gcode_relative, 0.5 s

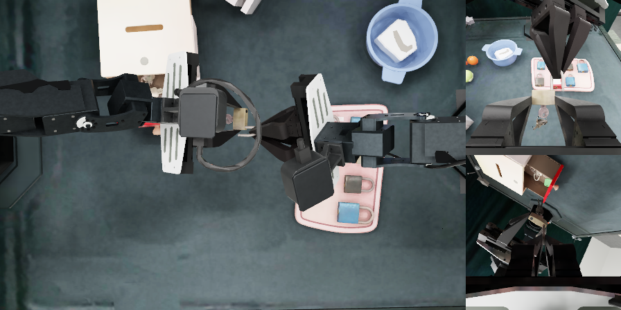R 13 -15 220, 6 84 -54, -86 -23 -46, 1. L 34 17 196, -5 -80 -59, -100 6 0, 29. Camera -2 16 869, -2 0 -100, -1 -100 0

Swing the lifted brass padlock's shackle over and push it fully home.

T1 G91 G1 X11.6 Y-1.2 Z-0.7 A-15.5 B47.7 C-42.4 S0.0
T2 G91 G1 X-0.8 Y0.0 Z-0.6 A0.0 B-0.1 C-0.2 S0.0
